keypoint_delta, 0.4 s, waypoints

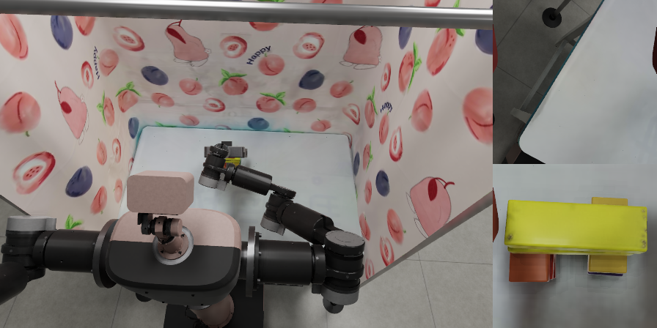R -74 1147 770, 3 84 54, 100 0 -5, 106. L -626 869 508, 8 82 57, 83 -38 42, 106. Camera 1231, 0 85 53, 100 0 0

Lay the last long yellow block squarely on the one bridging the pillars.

R502478499500501500500502500
